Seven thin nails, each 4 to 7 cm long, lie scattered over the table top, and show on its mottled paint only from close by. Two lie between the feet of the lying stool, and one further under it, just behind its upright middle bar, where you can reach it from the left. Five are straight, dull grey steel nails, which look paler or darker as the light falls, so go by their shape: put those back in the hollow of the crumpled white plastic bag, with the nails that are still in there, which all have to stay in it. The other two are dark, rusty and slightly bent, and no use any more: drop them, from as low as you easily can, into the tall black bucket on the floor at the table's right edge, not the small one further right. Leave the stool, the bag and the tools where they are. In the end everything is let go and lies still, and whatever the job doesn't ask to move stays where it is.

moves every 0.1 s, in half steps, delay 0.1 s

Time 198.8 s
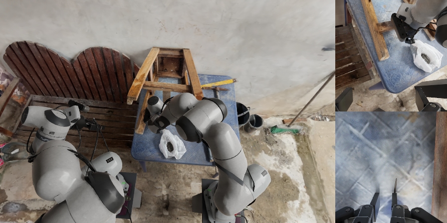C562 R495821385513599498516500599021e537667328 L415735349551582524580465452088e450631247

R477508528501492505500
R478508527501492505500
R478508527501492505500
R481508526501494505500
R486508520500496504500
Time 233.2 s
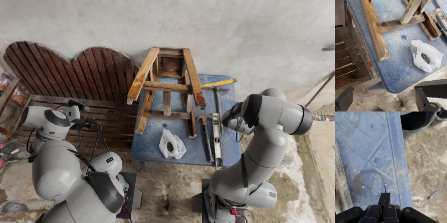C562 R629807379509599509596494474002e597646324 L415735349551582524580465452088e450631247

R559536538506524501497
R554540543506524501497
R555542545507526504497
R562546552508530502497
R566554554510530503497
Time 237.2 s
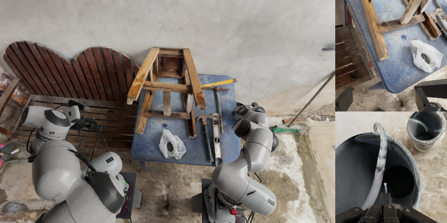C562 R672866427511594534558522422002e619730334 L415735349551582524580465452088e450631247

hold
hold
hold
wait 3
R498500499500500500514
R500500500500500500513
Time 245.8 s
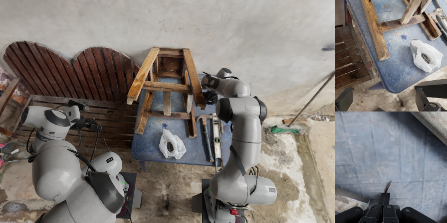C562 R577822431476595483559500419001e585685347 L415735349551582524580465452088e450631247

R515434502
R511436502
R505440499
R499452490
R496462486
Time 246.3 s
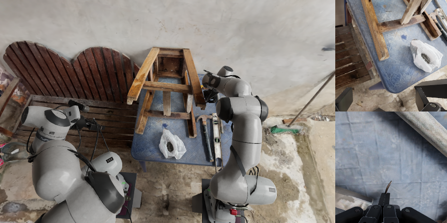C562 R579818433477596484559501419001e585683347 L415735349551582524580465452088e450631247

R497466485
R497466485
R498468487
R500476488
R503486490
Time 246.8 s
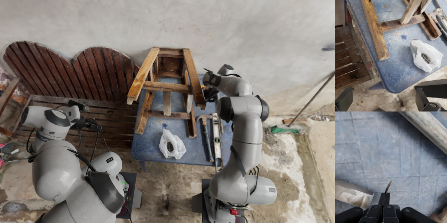C562 R579814432476595482560500420001e585681346 L415735349551582524580465452088e450631247

R504496493
R505502496
R503506499
R503504502
R501504505
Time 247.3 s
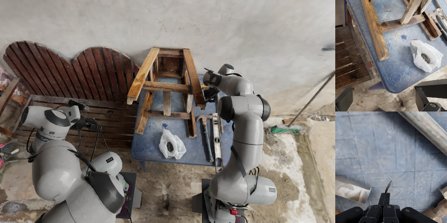C562 R579813430476595481560499420001e585679346 L415735349551582524580465452088e450631247

R499502506
R499502506
R497502505
R497502505
R497502505
R497502505
R499502506
R499502506
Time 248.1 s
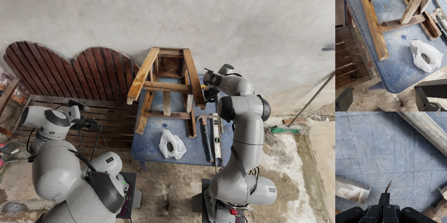C562 R579813430476595481559499420001e586679346 L415735349551582524580465452088e450631247

R501502505
R501502505
R501504505
R500504504
R500504504
R499504502
R501504503
R499504502
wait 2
R513492501
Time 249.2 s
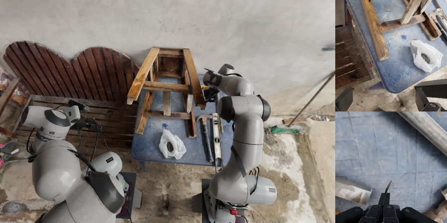C562 R579814431476595482559500419001e586679346 L415735349551582524580465452088e450631247

R530482501503502499498
R556468500505504496498
R576456495506504494498
R569454491504502493498
R573452485504502493498
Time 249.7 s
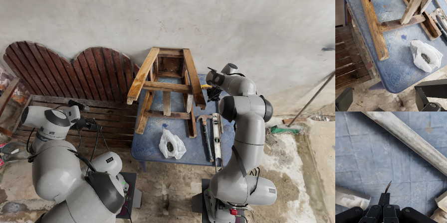C562 R589810434478597486556501417001e589678345 L415735349551582524580465452088e450631247

R577454478504500493498
R572458475504500493498
R579462474506500494498
R585466473507500492498
R590468471507500492498
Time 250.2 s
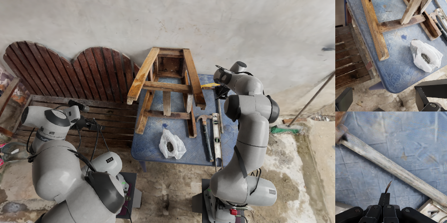C562 R602806434482598490553501415001e593674343 L415735349551582524580465452088e450631247

R594476469507500492498
R595482467507500492498
R595488467508500491498
R566490469506498494498
R564496470506498494498
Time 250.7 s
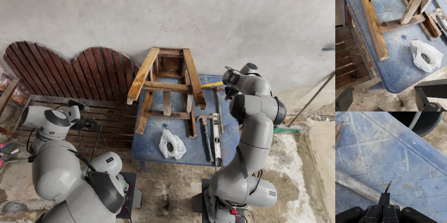C562 R620805433487599495550503414001e597672342 L415735349551582524580465452088e450631247

R566502469506498494498
R579506467507498492498
R586518466507500492498
R591528467508500493498
R589538470509500492498
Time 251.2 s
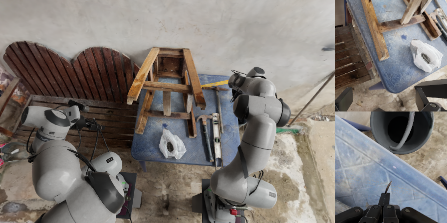C562 R634808430491600500548505413001e601673341 L415735349551582524580465452088e450631247

R562530476506498494498
R557538477506498494498
R557542482508500493498
R562548485508500493498
R566560482510500494498
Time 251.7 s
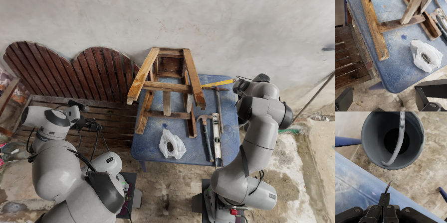C562 R646816428496600505547506412001e606678341 L415735349551582524580465452088e450631247

R566568485510500494498
R563572490512500495498
R557578498514502496498
R549582503515502495498
R547586506515500495498
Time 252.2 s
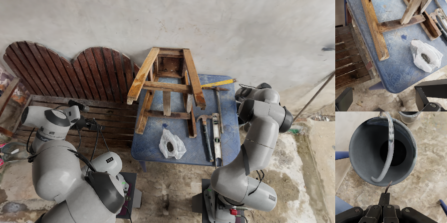C562 R658831424502599511544509411001e612689341 L415735349551582524580465452088e450631247

R533562507511498497498
R531564511513498498498
R531566513515500497498
R534578513516500496498
R529562510513500498498
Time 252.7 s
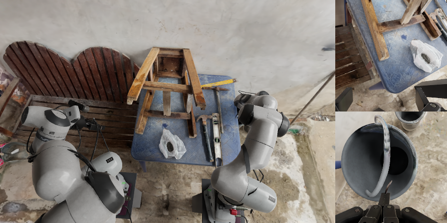C562 R663843424504598517543514411001e615700341 L415735349551582524580465452088e450631247

R528570507514498496498
R528570511514498496498
R528572511515498497498
R526566510514498496498
R525558512514498496498
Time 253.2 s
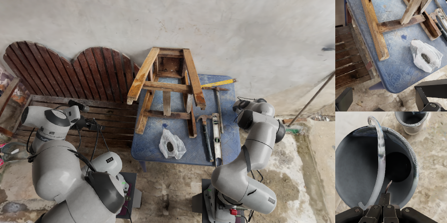C562 R666856424506597523542518411001e618713339 L415735349551582524580465452088e450631247

R523548513512498495498
R518538513511496497498
R516530512509496496498
R515524511508496498498
R513522510508496498498
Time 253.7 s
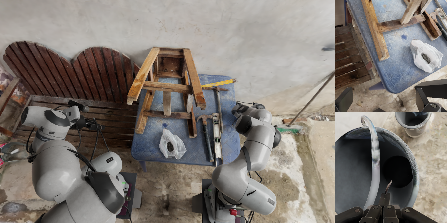C562 R668864424507596527541522412001e619723336 L415735349551582524580465452088e450631247

R511520509506496497498
R511520509506496497498
R510518506506496497498
R508514507506494497498
R508508507505494496498
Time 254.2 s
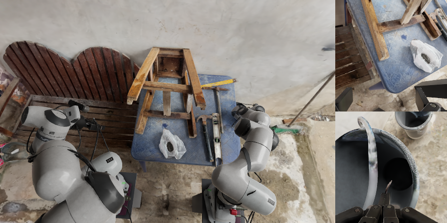C562 R669867425508595529541524412001e618728335 L415735349551582524580465452088e450631247

R506502506504494498498
R506500506504494498498
R504498505504494498498
R502500504501494498498
hold
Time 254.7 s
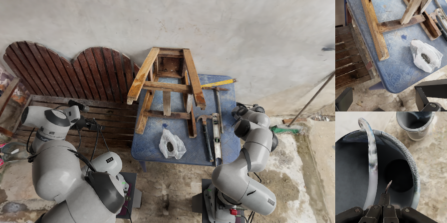C562 R670868425508595531542525413001e618730334 L415735349551582524580465452088e450631247

hold
hold
hold
hold
hold
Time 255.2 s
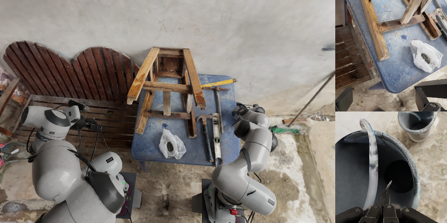C562 R670868426508595531543525413001e618730334 L415735349551582524580465452088e450631247

hold
hold
hold
hold
R502500497
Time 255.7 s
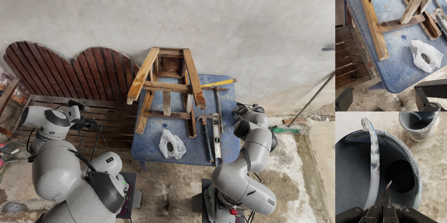C562 R670868426508595531544525414001e618730334 L415735349551582524580465452088e450631247

R502500497
hold
hold
hold
hold
R500498500500502500514 L501512503498502503493
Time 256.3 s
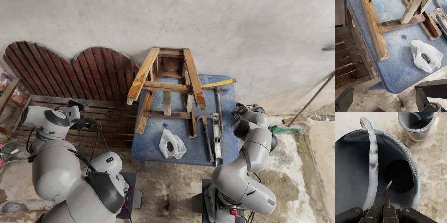C562 R670868426508595531544524413001e618730334 L415735349551582524580465452088e450630248

R500498500500502500514 L502522508495504509493
R501486498500502500513 L503544518491510520487
R502472497497502501500 L508564526487514527493
R501444491495502501509 L514580531483518534487
R498420483491500504509 L516590532482520536493
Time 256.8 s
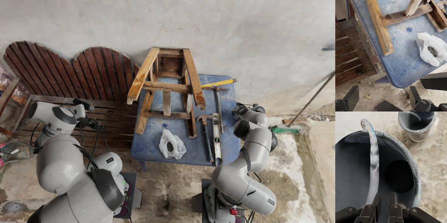C562 R671866426509595531544524413017e618728335 L415742352542589517581472449073e449629252

R496424479490500506507 L513572526486516529494
R490414469488500505518 L512570523487516527493
R486408460487500506518 L509570521489516528493
R483404453487500506518 L509572524490516529493
R481398450487500506527 L516580525490520529492
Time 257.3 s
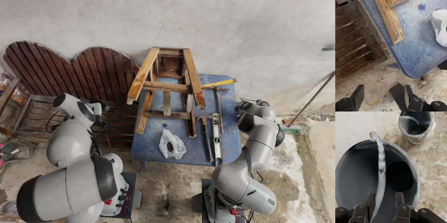C562 R673852426508596528543522413042e620713338 L418756356525597507580484442059e444624263

R477394448487500506518 L520588525493522528493
R475394444488500505517 L524592527493522528495
R471392442488500505517 L530594529496522523493
R469392441488500505509 L535594532500524516493
R469394441489500503508 L538590534500522512493
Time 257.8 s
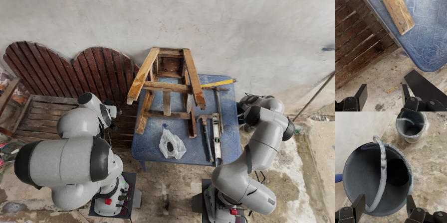C562 R673835422506597524543519412070e620694338 L422772360508600502573496432047e438622280

R468392440491500504500 L541584537504522505491
R469392438491500504500 L544580539505522499493
R467396437491500504500 L542576540507520495494
R470424448494500503500 L546572545510522490493
R469452457495500501500 L553570551513524485493
